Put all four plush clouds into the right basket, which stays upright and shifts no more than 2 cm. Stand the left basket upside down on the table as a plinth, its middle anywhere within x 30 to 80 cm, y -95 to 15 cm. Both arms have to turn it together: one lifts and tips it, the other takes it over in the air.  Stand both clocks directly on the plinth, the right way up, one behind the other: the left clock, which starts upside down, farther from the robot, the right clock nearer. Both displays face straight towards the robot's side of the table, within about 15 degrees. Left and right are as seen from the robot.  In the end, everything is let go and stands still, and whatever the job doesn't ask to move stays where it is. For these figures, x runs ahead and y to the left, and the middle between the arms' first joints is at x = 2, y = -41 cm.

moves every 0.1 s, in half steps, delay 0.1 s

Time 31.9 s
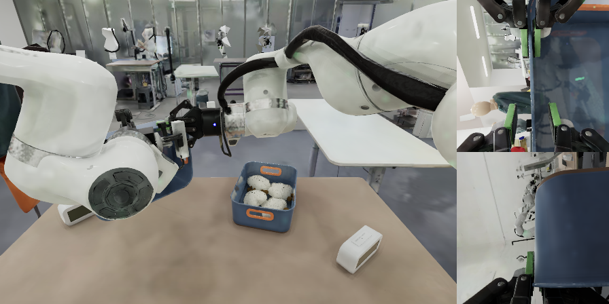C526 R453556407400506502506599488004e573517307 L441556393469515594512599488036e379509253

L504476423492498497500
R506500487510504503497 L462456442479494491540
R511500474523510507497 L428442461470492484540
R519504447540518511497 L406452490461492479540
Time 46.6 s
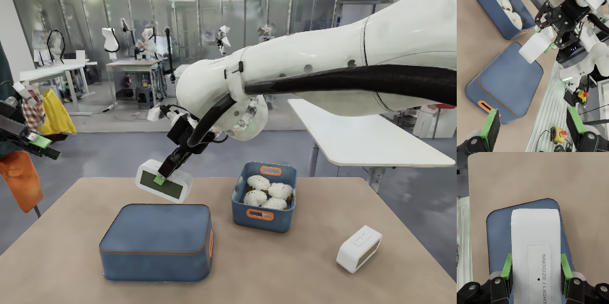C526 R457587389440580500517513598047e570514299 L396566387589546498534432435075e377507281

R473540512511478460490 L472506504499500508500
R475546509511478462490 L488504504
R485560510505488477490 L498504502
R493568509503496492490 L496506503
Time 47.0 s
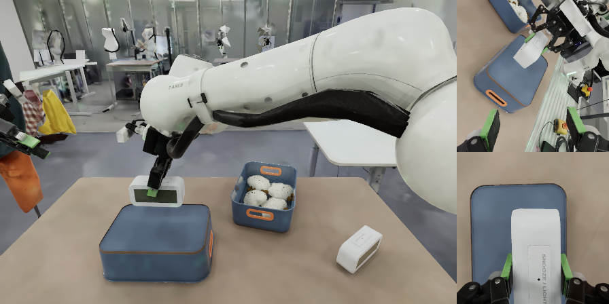C526 R452596390462593499503503600047e561521306 L391566387587550497536433435075e377508282

R507558507 L496506503
R502538502 L496506503
R500512500500500500521 L496506503
R500502502500500500521 L496506503
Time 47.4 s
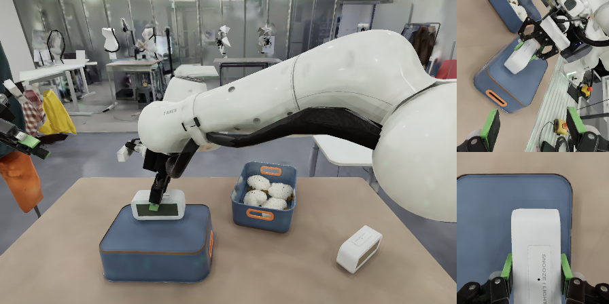C526 R451608390466594499501502600047e558524309 L391566387587550497536433435075e377508282

R502500502500500500521 L496504503
R502500502500500500515
R502502502500500498507
hold
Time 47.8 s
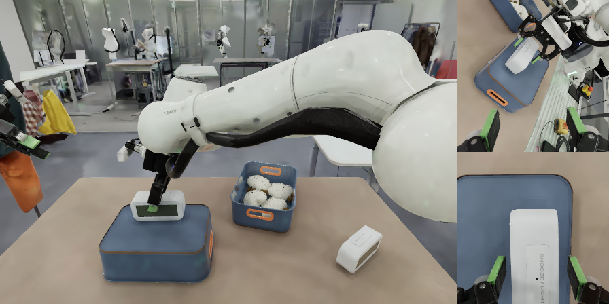C526 R450608390466594499501502600068e558524309 L391567387587550498537433435075e377508283

hold
hold
hold
hold
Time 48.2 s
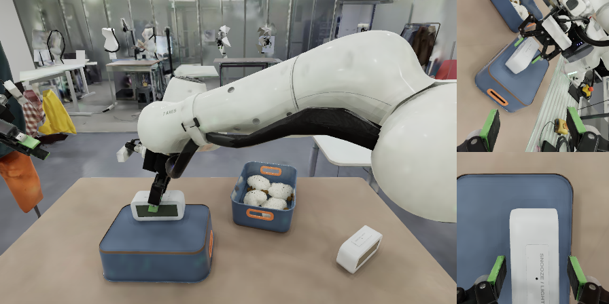C526 R451608390466594499501502600068e558524309 L390567387586550498537433435075e377508283

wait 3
R510478499
R518458498
R556454493502492498515
R587468486501488496515
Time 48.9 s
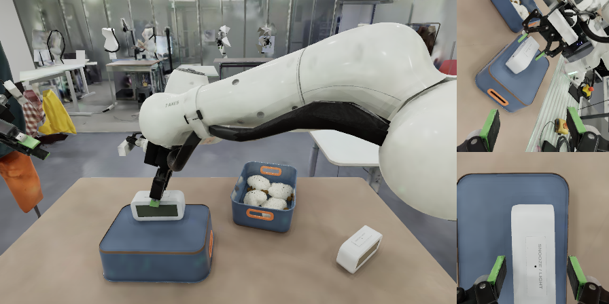C526 R454602391467594499500501600069e560522307 L390567387586550498537433435075e377508283

R613492485501486496513
R616500480502484498500
R624510479502484498500
R628514479503484496500
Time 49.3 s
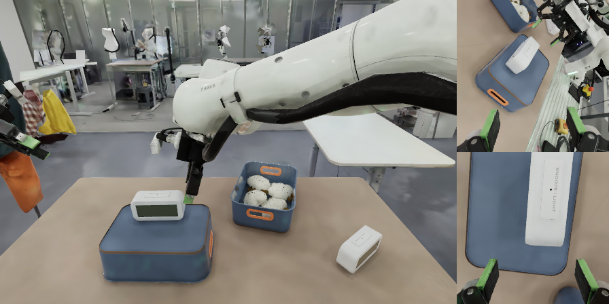C526 R473600388470595497490500600083e570515300 L390567387586550498537433435075e377508283

R628514479503482496500
R626514479502482498500
R631514481502484498500
R631514481501482496500
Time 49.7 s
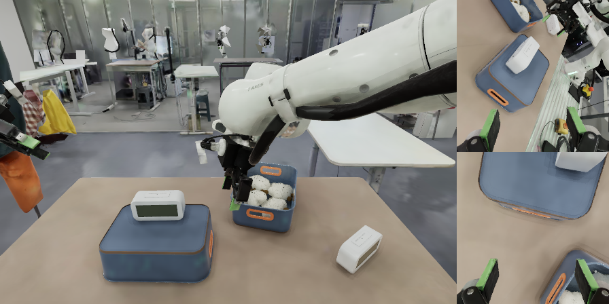C526 R504603385475597495476499597083e581509288 L390567387586550498537433435075e377508283

R628514477501482496500
R626514479501482496500
R631514481501482496500
R628514479501482496500
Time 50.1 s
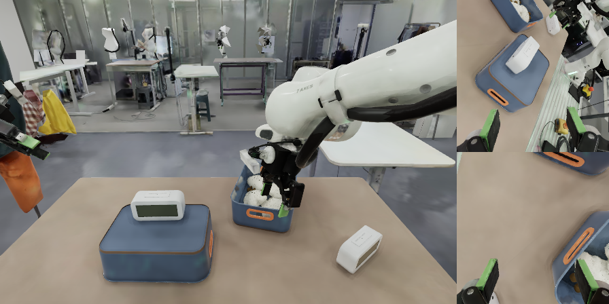C526 R532606381479597493464499593083e589506279 L390567387586550498537433435075e377508283

R629512481501482496500
R629514481501482496500
R627516481500482498500
R625516481500482498500
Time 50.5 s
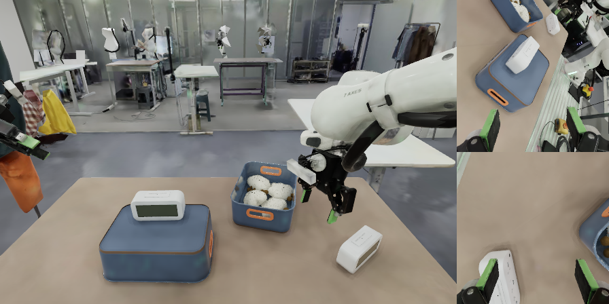C526 R557608378483598491453500588083e595506272 L390567387586550498537433435075e377508283

R617522482501484496500
R607526482501486496500
R571536487500490498500
R546540494500494500500
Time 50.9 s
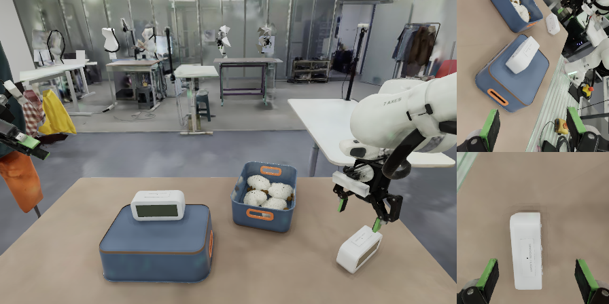C526 R584613374487598489442502582083e599506268 L390567387586550498537433435075e377508283

R514526500
R502510500
hold
hold
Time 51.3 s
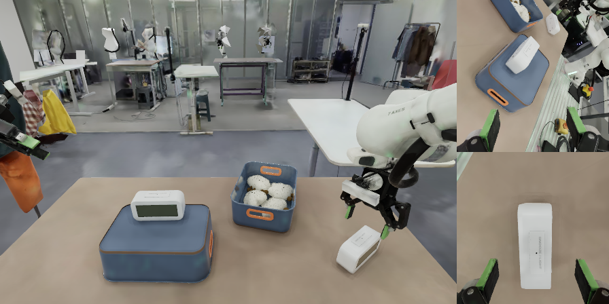C526 R587617374487598488441502581083e599506270 L390567387586550498537433435075e377508283

hold
hold
hold
hold
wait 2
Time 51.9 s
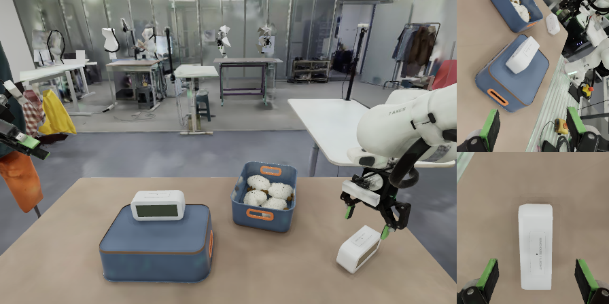C526 R587617374487598488441502581083e599506269 L390567387586550498537433435075e377508283

hold
R502518502
R504536501
R504552503500500500489
R503552506500500500489
R501544504500500500491
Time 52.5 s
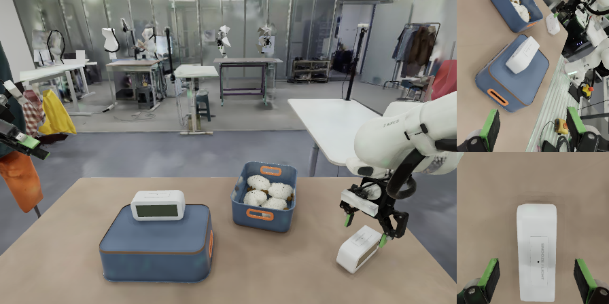C526 R588625374487598488441502581077e598506273 L390567387586550498537433435075e377508283

R498540502
R498522502500500500460
R500506502500500500460
R500496502500500500460
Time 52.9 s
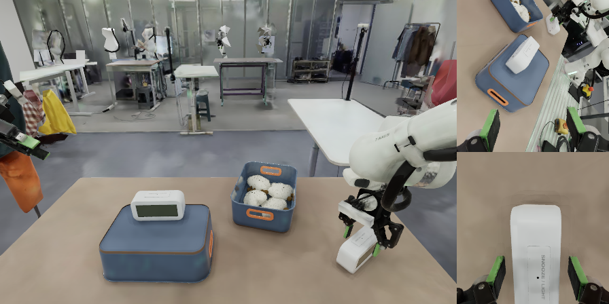C526 R588631374487599488441502581065e597506277 L390567387586550498537433435075e377508283

R500498500500498500460
R500500500500498500460
R500500500500500500460
R500500500500500500460
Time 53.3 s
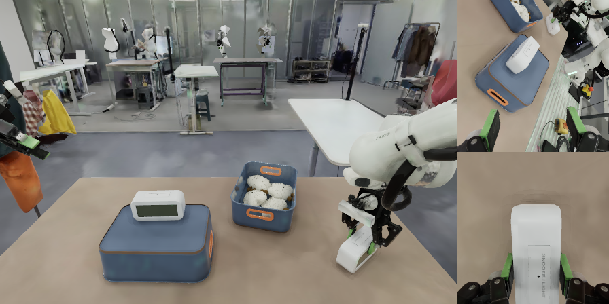C526 R588631374487599489440501580048e597506276 L390567387586550498537433435075e377508283

R498474500500500500460
R496448501
R475420497500504500490
R455414496498508498490
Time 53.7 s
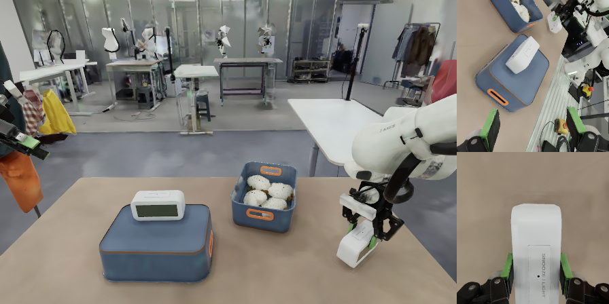C526 R587624374486599489441501580048e598506273 L390567387586550498537433435075e377508283

R425430496498510498490
R411446498500512498490
R391468496500514500490
R380476496500516498490
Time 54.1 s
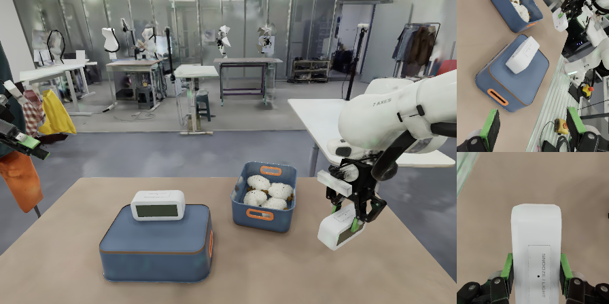C526 R570611374486599490447501585048e598506267 L390567387586550498537433435075e377508283

R370480497500518498490
R367484500500520500490
R367488500500520500490
R369486501500518500490
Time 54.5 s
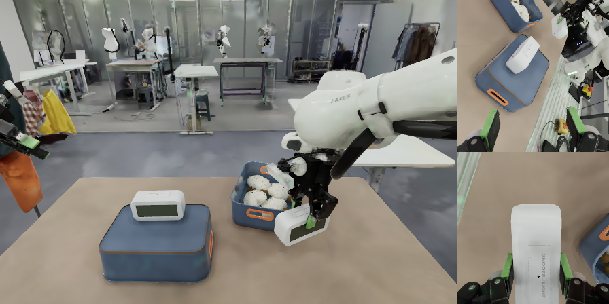C526 R543607372485599493459501591048e594506269 L390567387586550498537433435075e377508283

R365484500500518500490
R365484500498518500490
R367486500498518498490
R365486502500520500490
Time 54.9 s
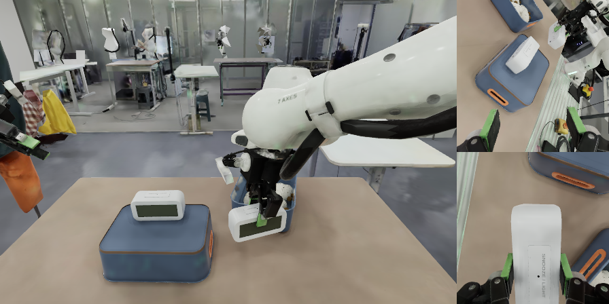C526 R514604371484599494472501596048e587506277 L390567387586550498537433435075e377508283

R367486502500518500490
R367486500500518500490
R367486500500518498490
R367484500500518498490
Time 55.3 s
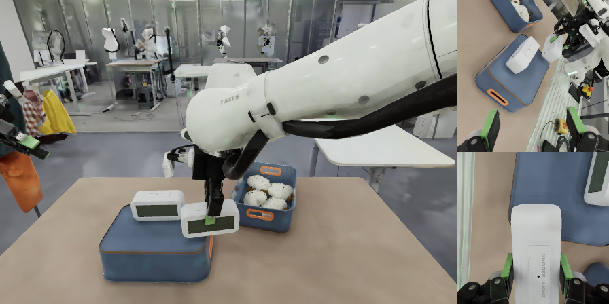C526 R485601370483598496486501599048e577509287 L390567387586550498537433435075e377508283

R371488499500518498490
R375490502500518498490
R404512503500514498490
R432530503500510498490
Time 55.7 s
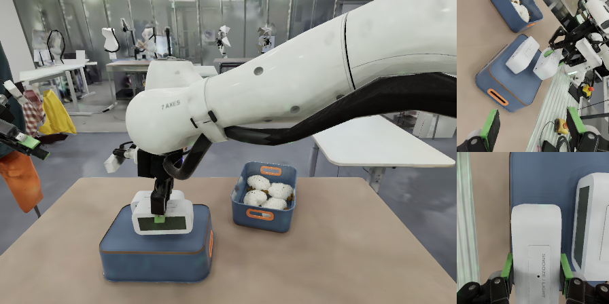C526 R458600369483598498498501600048e565516298 L390567387586550498537433435075e377508283

R474538505
R493532505
R502514502502500500521
R500504500502500500521
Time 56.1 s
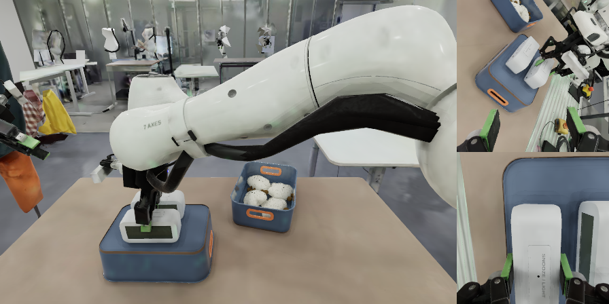C526 R452606370483599498502502600048e560520302 L390567387586550498537433435075e377508283

R500500500500500500521
R500500500500500500515
R500500500500500500507
hold
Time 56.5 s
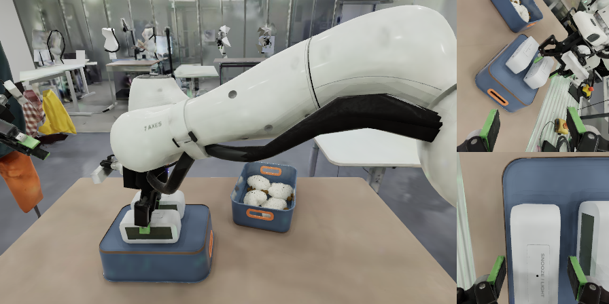C526 R452607370483599499501502600069e560520302 L390567387586550498537433435075e377508283

hold
R502480500
R504460499
R514428500
R522414499
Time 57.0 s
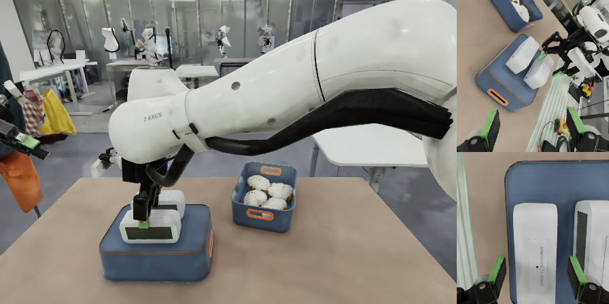C526 R453603370483598499501501600069e561519301 L390567387586550498537433435075e377508283

R554424499
R582442497
R598462497
R596466493
